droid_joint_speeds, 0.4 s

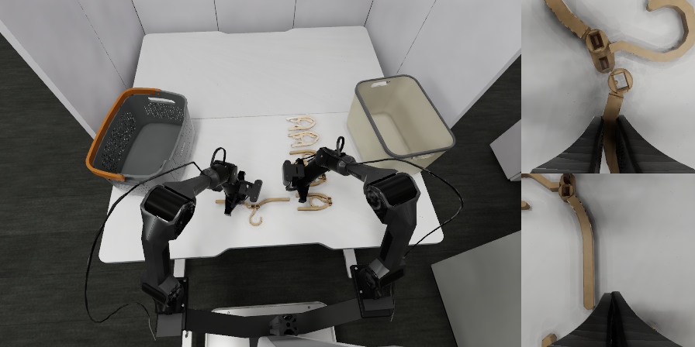R joints 20 113 -65 36 43 -90, 325 -87 59, 1 45 -89, 100 -7 -2, 0. L joints -31 113 -66 -10 44 84, 296 94 36, -1 -13 -99, -94 35 -4, 10. Camera -117 46 993, 48 -3 -88, -6 -100 0

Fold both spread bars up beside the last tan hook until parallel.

[0.00, 0.00, 0.00, 0.00, 0.00, 0.00, 1.00, -0.01, 0.01, 0.00, 0.00, -0.01, -0.01, 1.00]
